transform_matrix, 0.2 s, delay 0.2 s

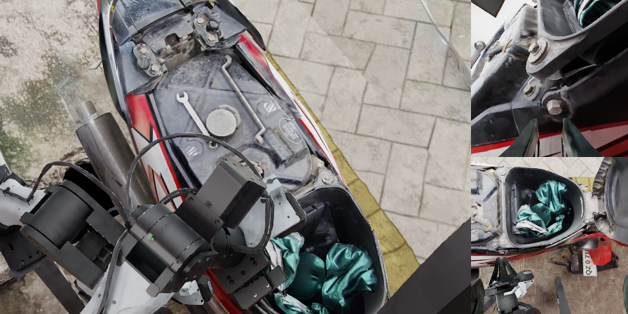R 275 -161 522, 49 -2 -87, -3 -100 1, 98. L 261 -8 165, 95 19 -23, -6 -63 -77, 18. Camera 81 -414 1444, 24 37 -90, 84 -54 0
right matrix: 0.869 -0.026 0.494 0.275 -0.020 -1.000 -0.018 -0.161 0.494 0.006 -0.869 0.522; gripper: 0.098
left matrix: 0.295 -0.061 0.954 0.261 -0.752 -0.630 0.192 -0.008 0.589 -0.774 -0.231 0.165; gripper: 0.018

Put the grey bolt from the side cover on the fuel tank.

left matrix: 0.299 -0.050 0.953 0.265 -0.734 -0.650 0.196 -0.012 0.610 -0.758 -0.231 0.165
